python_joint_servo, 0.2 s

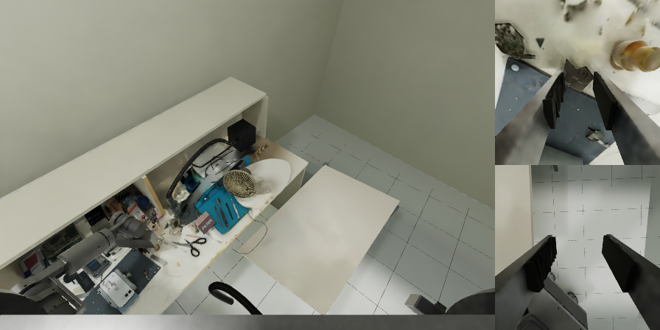R joints 53 -63 -79 -98 4 58 67, 213 -624 132, 25 -24 -94, -69 -72 0, 46. L joints 69 76 -69 -44 -16 64 -23, 490 478 26, 0 -1 -100, -3 -100 1, 28. Torso joints 340. Base. Camera 62 -1 1114, 66 0 -75, 0 -100 0
right.servo_j([0.927, -1.094, -1.372, -1.717, 0.069, 1.014, 1.164])
right.gripper.move(0.046)
left.servo_j([1.202, 1.322, -1.205, -0.766, -0.273, 1.122, -0.405])
left.gripper.move(0.028)
torso.move(0.340)
base.move(0.000, 0.000, 0.000)

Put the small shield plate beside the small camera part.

right.gripper.move(0.044)
left.servo_j([1.232, 1.319, -1.209, -0.804, -0.266, 1.129, -0.416])
left.gripper.move(0.022)
